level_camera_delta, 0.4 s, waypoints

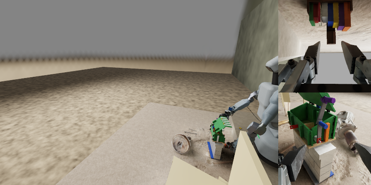R 1133 887 1740, -80 22 -56, -59 -13 80, 79. L 1166 1146 1565, 23 50 83, -96 0 27, 34. Camera 1219, 0 28 96, 100 0 0

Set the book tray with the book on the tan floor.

R500500500500500500501 L505512520500500500501
